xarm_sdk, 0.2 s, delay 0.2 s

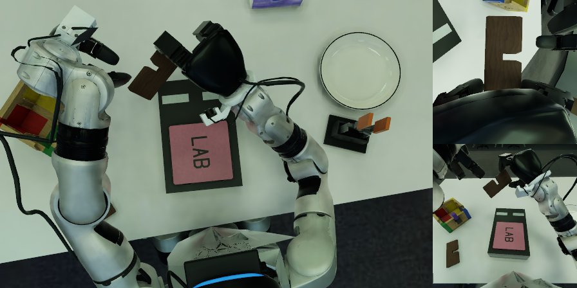R 380 23 245, 48 62 -62, 25 58 78, 50, tips -31 55 130, -31 111 124, -56 44 53. L 361 111 263, -9 -74 -67, 82 33 -47, 45, tips 26 57 123, 31 114 125, 53 41 49. Camera 154 -9 780, 12 -2 -99, -16 -99 0
right.set_servo_cartesian([380.0, 23.2, 245.4, 128.7, 6.7, 147.9])
right.set_gripper_position(445)
right.move_thumb(-31.3, 54.5, 130.0)
right.move_index(-31.2, 111.3, 124.2)
right.move_middle(-56.1, 43.9, 53.1)
left.set_servo_cartesian([360.9, 110.6, 263.4, -144.8, 35.2, 133.8])
left.set_gripper_position(400)
left.move_thumb(26.0, 57.0, 122.9)
left.move_index(31.2, 113.8, 125.1)
left.move_middle(52.7, 40.5, 48.8)

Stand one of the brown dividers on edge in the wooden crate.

right.set_servo_cartesian([384.0, 33.8, 264.2, 128.0, 10.2, 147.0])
right.set_gripper_position(329)
right.move_index(-31.3, 111.7, 124.2)
left.set_servo_cartesian([360.7, 111.1, 262.3, -144.6, 35.4, 134.0])
left.set_gripper_position(365)
left.move_thumb(26.3, 56.2, 123.0)
left.move_index(31.4, 114.5, 125.1)
